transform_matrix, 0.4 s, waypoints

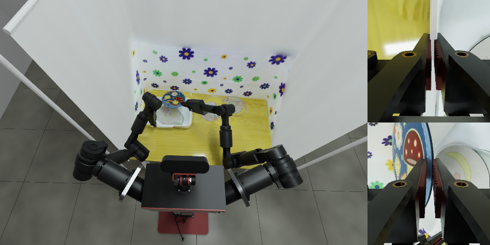R 542 21 166, 51 58 -63, -45 -45 -77, 6. L 421 225 60, 0 0 -100, 100 -2 0, 3. Camera -183 3 1285, 46 1 -89, 3 -100 0
right matrix: 0.734 -0.446 0.512 0.542 -0.678 -0.452 0.580 0.021 -0.027 -0.773 -0.634 0.166; gripper: 0.006
left matrix: 0.019 1.000 -0.001 0.421 1.000 -0.019 0.002 0.225 0.002 -0.001 -1.000 0.060; gripper: 0.003

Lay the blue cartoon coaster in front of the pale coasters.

right matrix: 0.416 -0.582 0.699 0.523 -0.909 -0.257 0.327 -0.040 -0.010 -0.771 -0.636 0.160; gripper: 0.000
left gripper: 0.000
